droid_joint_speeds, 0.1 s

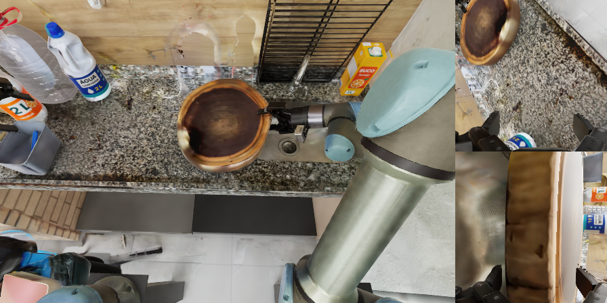R joints 72 -54 118 -149 -28 -6, 596 -109 25, 23 86 -45, 11 43 89, 87. L joints 118 -96 113 -120 -123 -24, 425 514 272, 39 -40 -83, -63 54 -56, 87. Camera 87 -6 745, 46 2 -89, 3 -100 -1

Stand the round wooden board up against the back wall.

[0.07, 0.16, -0.02, -0.28, 0.16, 0.14, 0.00, 0.00, 0.00, 0.00, 0.00, 0.00, 0.00, 0.00]
